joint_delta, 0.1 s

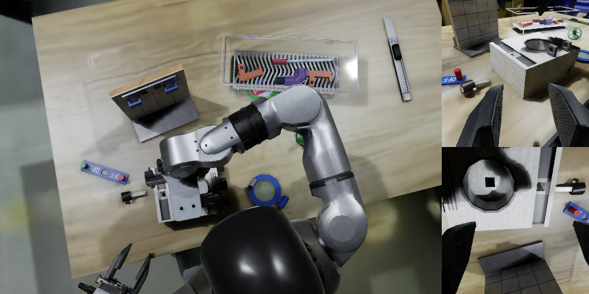R joints -102 -30 74 -12 10 17 76, 208 56 124, -3 19 -98, 26 95 17, 81. L joints 42 35 24 -10 -43 -24 -77, 116 188 86, 59 -79 -13, -80 -60 3, 36. Camera 100 19 931, 15 -8 -99, -46 -89 0

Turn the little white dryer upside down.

R477543523534513530500501 L529512484497486468524499
